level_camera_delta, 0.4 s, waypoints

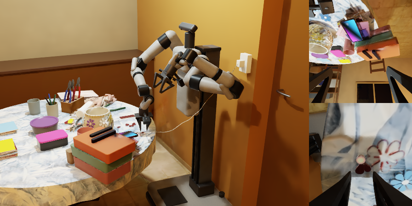R -65 791 1722, -1 100 0, -98 -1 -21, 35. L 19 483 1543, -56 81 -20, 36 1 -93, 89. Camera 816, 0 34 94, 100 0 0

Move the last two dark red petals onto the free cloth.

R497509498499500501501 L500500500
